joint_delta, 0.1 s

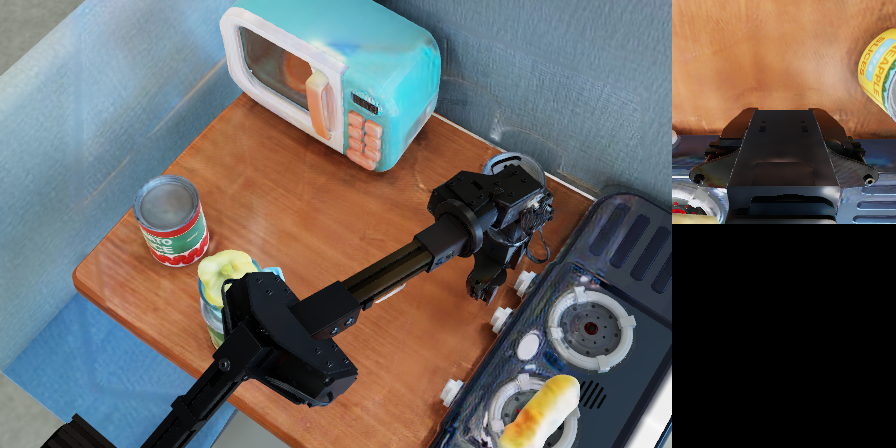R joints -18 52 -40 -2 77 -106, 450 -154 43, 0 -5 -100, 100 -4 0, 41. Camera 45 -224 859, 39 26 -88, 55 -84 0

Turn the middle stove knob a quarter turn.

R494475534490476495499
